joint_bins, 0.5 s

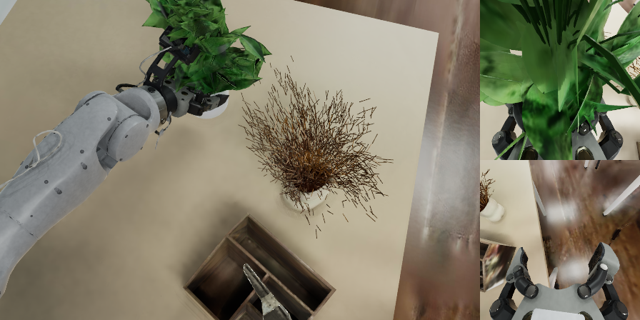R joints -88 -80 93 -125 -76 -3 64, 462 -244 193, 81 13 -58, 14 -99 -3, 121. L joints 60 -62 -80 -71 60 -2 -30, 631 394 134, 86 0 -50, 0 -100 -1, 101. Camera 236 7 905, 36 27 -90, 60 -80 0

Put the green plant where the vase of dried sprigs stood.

128 128 128 128 128 128 128 255 128 128 128 128 128 128 128 127
